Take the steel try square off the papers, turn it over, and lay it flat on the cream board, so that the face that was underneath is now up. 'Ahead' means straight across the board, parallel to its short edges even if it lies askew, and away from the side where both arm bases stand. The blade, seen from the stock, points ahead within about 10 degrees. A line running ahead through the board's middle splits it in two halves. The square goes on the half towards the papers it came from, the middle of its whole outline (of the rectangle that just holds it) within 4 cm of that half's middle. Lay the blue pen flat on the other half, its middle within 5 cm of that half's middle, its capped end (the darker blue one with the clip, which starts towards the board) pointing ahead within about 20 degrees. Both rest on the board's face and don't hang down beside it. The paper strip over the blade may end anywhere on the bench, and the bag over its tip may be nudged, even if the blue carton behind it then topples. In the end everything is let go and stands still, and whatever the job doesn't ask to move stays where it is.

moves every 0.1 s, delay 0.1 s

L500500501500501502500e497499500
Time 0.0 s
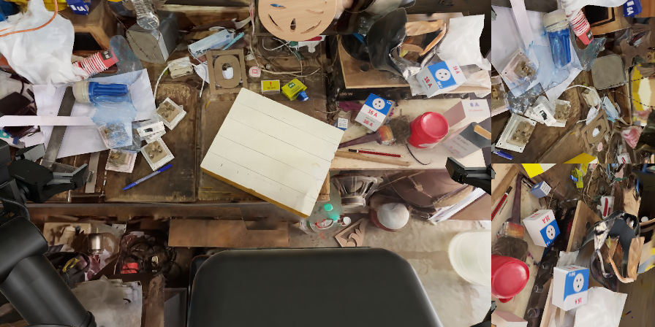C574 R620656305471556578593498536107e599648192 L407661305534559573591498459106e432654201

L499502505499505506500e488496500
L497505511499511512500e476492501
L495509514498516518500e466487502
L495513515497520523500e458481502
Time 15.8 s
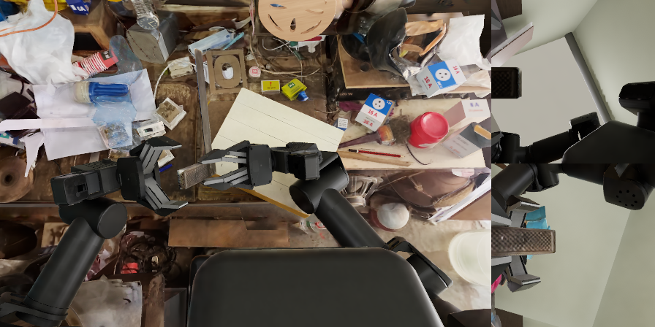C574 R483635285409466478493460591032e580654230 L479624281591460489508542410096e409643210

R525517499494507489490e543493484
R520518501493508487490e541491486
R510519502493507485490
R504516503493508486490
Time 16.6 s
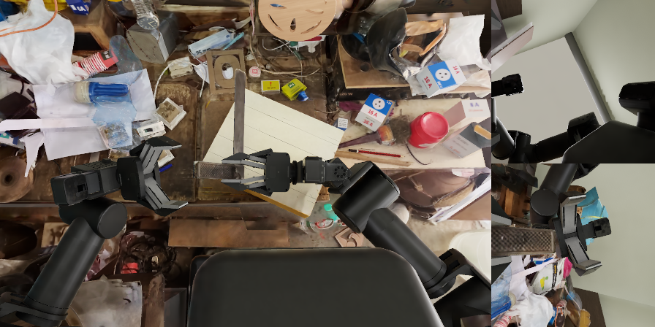C574 R491649289400500504504480598032e601649222 L479624281591460489508542410096e409643210

R502515505493508486490
R502514505493508486490
R501513505494508486490
R500513506494508486490e495502504
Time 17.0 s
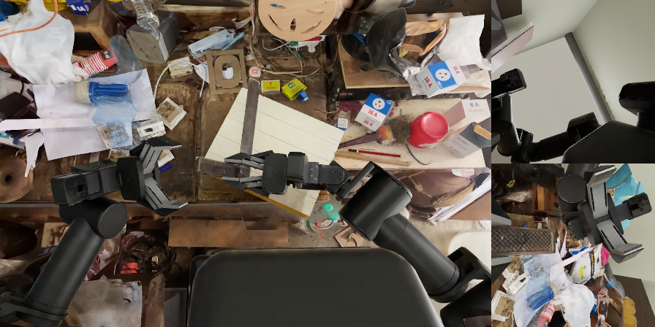C574 R492657292405526517515490598032e603648222 L479624281591460489508542410096e409643210

R500512506493508486490e490504507
R499511507493509487490
R499510507494508487490
R499511506494508486490
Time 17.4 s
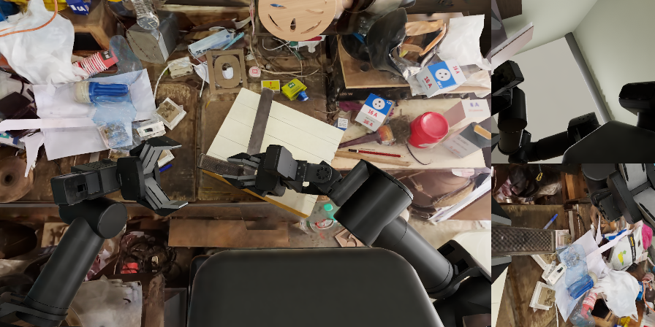C574 R492664294414545524525497597032e600649225 L479624281591460489508542410096e409643210

R499510508494508486490
R498509508494508487490
R498510509494508487490
R497512507495507489490
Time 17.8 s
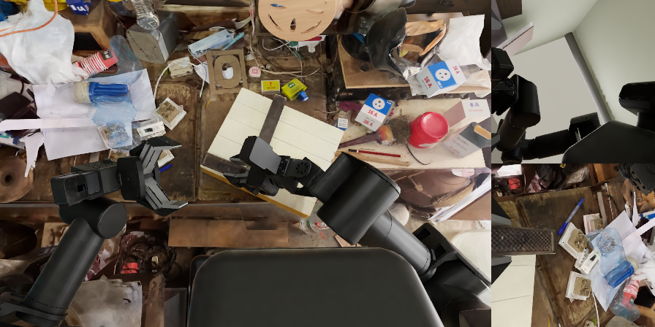C574 R493671297432567528539501592032e590651233 L479624281591460489508542410096e409643210

R497514508496506490490
R499520505497503494490
R499522503
R502522501
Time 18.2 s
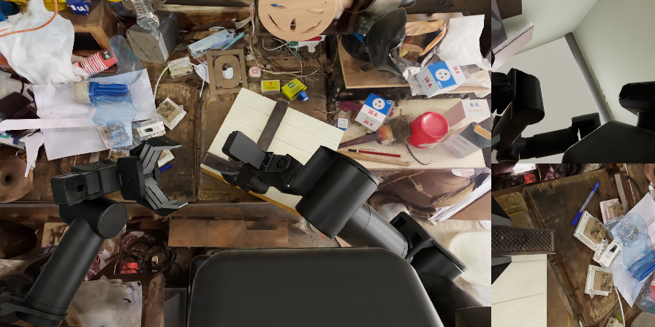C574 R492677299439574529543500590032e583651237 L479624281591460489508542410096e409643210

R502520500
R501512501
R502508501
R501504501500501499523
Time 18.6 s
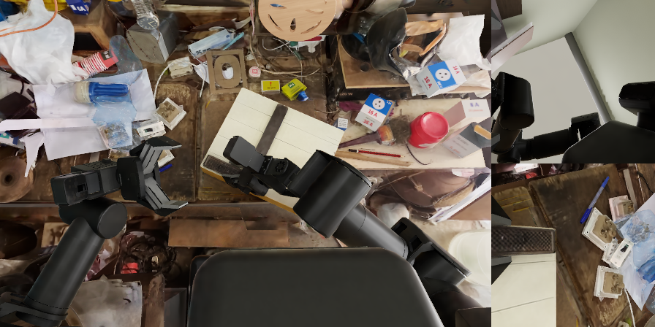C574 R492683299439574528543501590032e585652235 L479624281591460489508542410096e409643210

R501502501500501499523
R501501501500500500519
R501501501500500500505
R501502500
